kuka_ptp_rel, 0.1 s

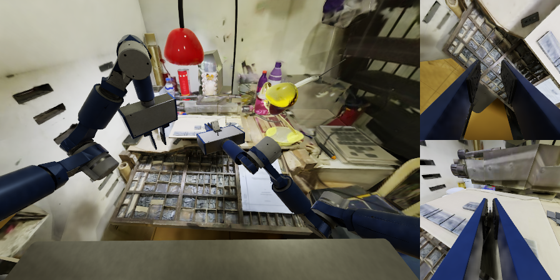R joints -57 94 46 -107 -14 65 31, 620 10 140, 90 37 -24, 37 -93 -1, 6. L joints -157 -100 136 -89 -46 136 -109, 502 189 155, 10 9 -99, 66 -75 0, 30. Torso joints 385. Base. Head 0 42. Camera 113 -2 513, 75 0 -67, 0 -100 -1

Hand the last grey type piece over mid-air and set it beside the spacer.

R: PTP_REL {A1 -0.01, A2 0.00, A3 0.00, A4 -0.29, A5 0.00, A6 0.69, A7 0.00}
R: GRIP(6.3)
L: GRIP(30.0)
